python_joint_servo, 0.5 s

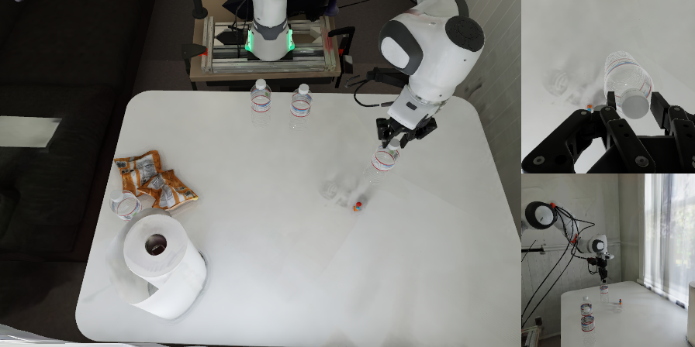R joints 14 18 16 -107 -8 125 36, 544 307 192, 0 0 -100, 0 100 0, 42. Camera 1000 -37 924, -45 0 -89, 1 100 0
arm.servo_j([0.249, 0.315, 0.287, -1.875, -0.134, 2.182, 0.622])
arm.gripper.move(0.042)

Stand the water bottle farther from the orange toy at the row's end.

arm.servo_j([0.243, 0.271, 0.294, -1.883, -0.118, 2.148, 0.615])
arm.gripper.move(0.000)
